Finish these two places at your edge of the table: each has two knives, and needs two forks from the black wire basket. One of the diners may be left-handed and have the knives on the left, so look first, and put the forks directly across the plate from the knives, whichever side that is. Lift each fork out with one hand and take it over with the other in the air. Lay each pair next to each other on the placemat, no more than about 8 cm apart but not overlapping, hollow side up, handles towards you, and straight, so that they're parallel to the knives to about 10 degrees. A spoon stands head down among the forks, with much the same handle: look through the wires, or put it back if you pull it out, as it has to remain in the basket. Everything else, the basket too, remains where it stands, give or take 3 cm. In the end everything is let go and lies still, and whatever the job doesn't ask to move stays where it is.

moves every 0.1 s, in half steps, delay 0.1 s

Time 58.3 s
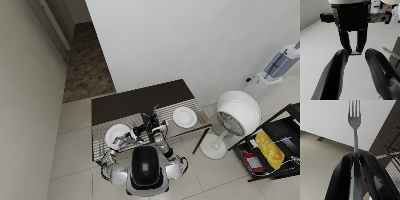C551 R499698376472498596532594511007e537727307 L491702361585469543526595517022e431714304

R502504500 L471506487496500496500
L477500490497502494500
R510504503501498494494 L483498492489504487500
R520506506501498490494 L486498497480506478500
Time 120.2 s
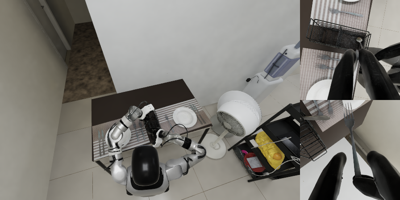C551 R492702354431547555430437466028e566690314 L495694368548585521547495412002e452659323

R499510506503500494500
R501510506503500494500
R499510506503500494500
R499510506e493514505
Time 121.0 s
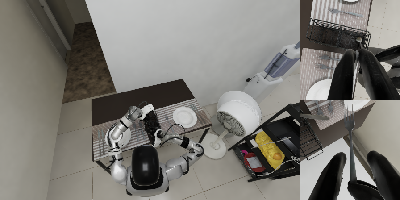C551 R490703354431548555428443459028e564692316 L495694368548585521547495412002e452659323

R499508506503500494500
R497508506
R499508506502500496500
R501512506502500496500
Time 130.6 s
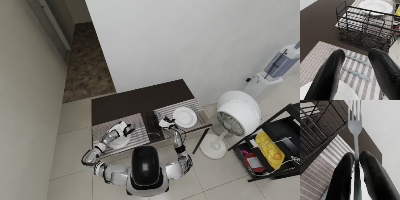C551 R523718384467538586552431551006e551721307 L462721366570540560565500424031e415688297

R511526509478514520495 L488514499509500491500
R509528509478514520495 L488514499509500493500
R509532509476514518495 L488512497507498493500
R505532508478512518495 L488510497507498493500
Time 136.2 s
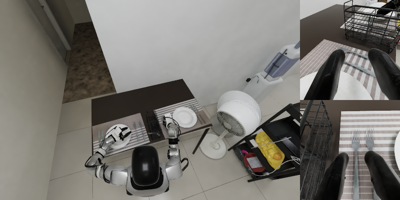C551 R526739390475564573595500533021e535721317 L455729365572525565567500426031e416699294

R509484493506502503500
R509488493504502502517
R511486493504502502517
R509484493506502503510
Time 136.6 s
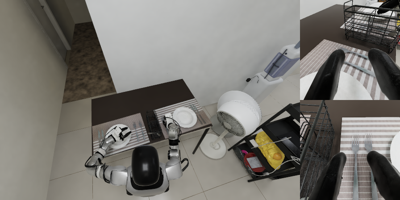C551 R526735390474560575594500533033e535721316 L455729365572525565567500426031e416699294

R509486491504502502500
R509488493504502504500
R509490493
R509492493504504502500
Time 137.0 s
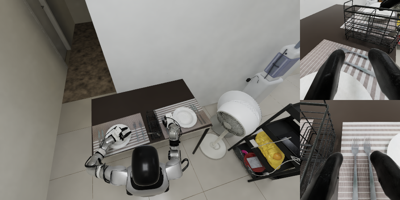C551 R526732389473557578594500533038e536722316 L455729365572525565567500426031e416699294

R509494493
R508494495502502502500
R508496495502502502500
R510496495
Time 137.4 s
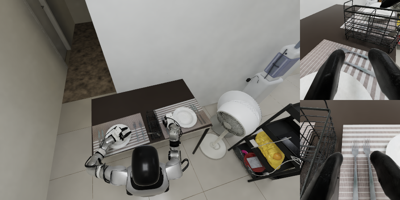C551 R526730388473555579595500533038e536722315 L455729365572525565567500426031e416699294

R508496495
R507498495500502502500
R508498497502502502500
R508496497
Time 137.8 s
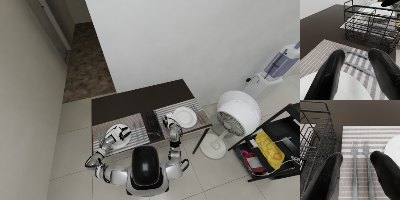C551 R526728388473554580595500532038e537722315 L455729365572525565567500426031e416699294

R507496495502502502500
R507496495
R508500495
R508502495500502502500
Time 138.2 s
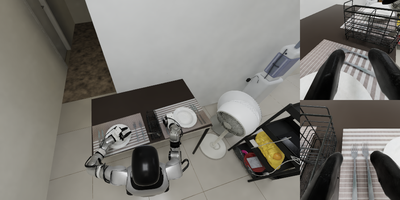C551 R527727387473552581595499533038e537722315 L455729365572525565567500426031e416699294

R508498497
R508500497
R508502497
R506502499
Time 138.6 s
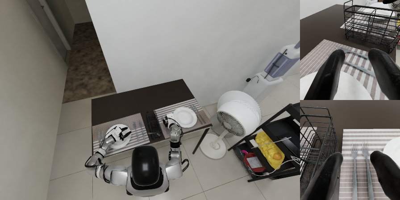C551 R527726387472552581595500532038e537722315 L455729365572525565567500426031e416699294

R506504499
R506504499
R506504499
R506504499
R504504498
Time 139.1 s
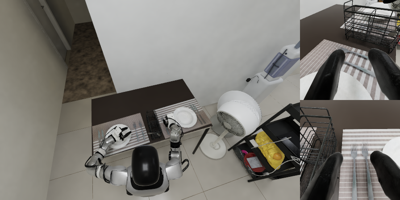C551 R527726387473551581595500532038e537722315 L455729365572525565567500426031e416699294

R502504498
hold
hold
hold
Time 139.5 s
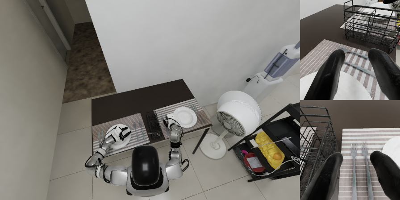C551 R527726387473552581595500532038e537722315 L455729365572525565567500426031e416699294

hold
hold
hold
hold
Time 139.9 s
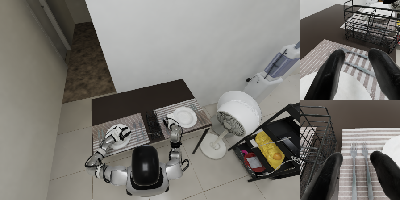C551 R527726387473552581595500532038e537722315 L455729365572525565567500426031e416699294

hold
hold
hold
hold
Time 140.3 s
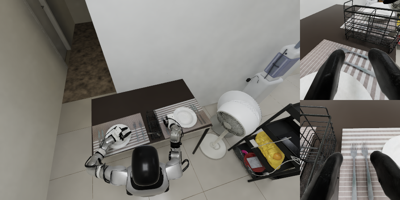C551 R527726387473552581595500532038e537722315 L455729365572525565567500426031e416699294

hold
hold
hold
hold
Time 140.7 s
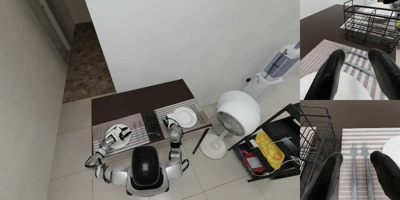C551 R527726387473552581595500532038e537722315 L455729365572525565567500426031e416699294

done
